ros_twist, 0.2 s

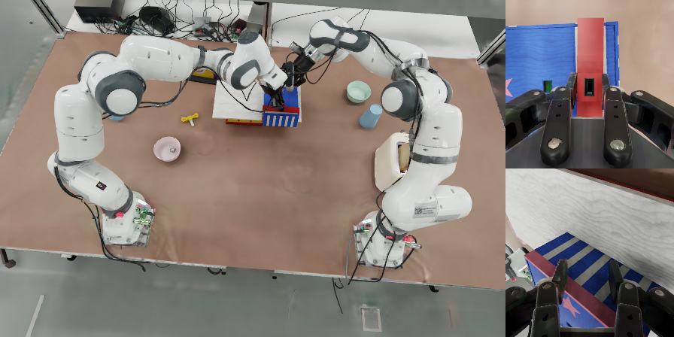R 572 -87 163, -39 58 -72, 5 -77 -64, 40. L 426 -83 220, -4 -41 -91, -100 -1 5, 24. Camera -292 -4 1190, 40 2 -92, 8 -100 2

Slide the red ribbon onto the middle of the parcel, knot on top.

right_twist: {linear: {x: 0.002, y: 0.000, z: 0.000}, angular: {x: 0.00, y: 0.00, z: 0.00}}
right_gripper: {position: 0.040}
left_twist: {linear: {x: 0.003, y: -0.002, z: 0.000}, angular: {x: -0.02, y: 0.00, z: 0.02}}
left_gripper: {position: 0.000}
